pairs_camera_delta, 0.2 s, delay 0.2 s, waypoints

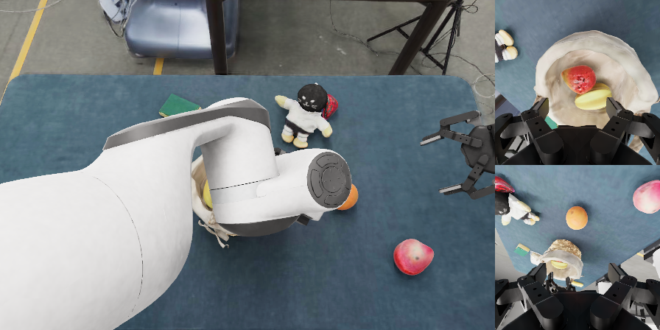R 346 2 640, -64 32 70, 28 94 -18, 85. L 14 38 736, -27 6 96, -44 88 -18, 79. Camera 859, -1 -41 -91

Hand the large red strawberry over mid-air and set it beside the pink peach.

R: position x=+0 y=+0 z=-1 rotation rx=-0.1 ry=+0.1 rz=-0.2 grip=+1 | L: position x=-20 y=+6 z=+61 rotation rx=+3.7 ry=+2.3 rz=-12.8 grip=-1
